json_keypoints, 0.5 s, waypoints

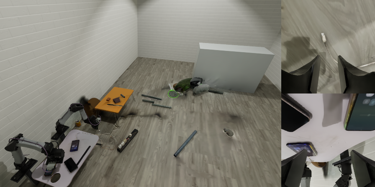R 260 -59 334, -12 18 -98, -91 -42 4, 86. L 264 548 94, 30 47 -83, 86 -51 2, 34. Camera 1237 -589 1611, -23 79 -56, 96 28 0
{"right": {"points": [274.3, -80.4, 451.3, 307.6, -36.9, 332.1, 211.7, -81.5, 336.0]}, "left": {"points": [228.2, 491.6, 193.4, 286.8, 534.4, 94.1, 240.5, 561.9, 93.2]}}

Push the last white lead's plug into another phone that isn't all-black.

{"right": {"points": [253.9, -142.9, 449.2, 290.0, -100.7, 330.1, 194.3, -148.5, 332.2]}, "left": {"points": [235.2, 496.7, 146.5, 287.2, 560.7, 55.1, 236.1, 579.3, 55.3]}}
